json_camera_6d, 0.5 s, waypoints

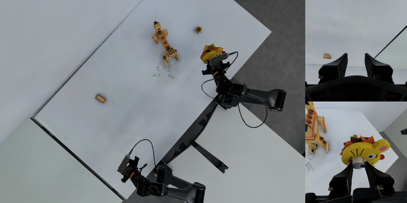R 331 -221 1170, 0 -66 75, 92 -30 -26, 34. L -151 332 1157, -49 -26 83, -51 86 -4, 39. Camera 1340, 0 -4 -100
{"right": {"position": [0.331, -0.221, 1.170], "rotation": [-0.391, -0.693, -0.605, 0.920, -0.297, -0.255], "gripper": 0.034}, "left": {"position": [-0.151, 0.332, 1.157], "rotation": [0.705, 0.448, 0.550, -0.515, 0.857, -0.038], "gripper": 0.039}}

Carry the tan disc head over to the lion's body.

{"right": {"position": [0.283, -0.210, 1.144], "rotation": [-0.509, -0.407, -0.758, 0.829, -0.467, -0.307], "gripper": 0.000}, "left": {"position": [-0.150, 0.332, 1.157], "rotation": [0.704, 0.447, 0.551, -0.514, 0.857, -0.039], "gripper": 0.039}}
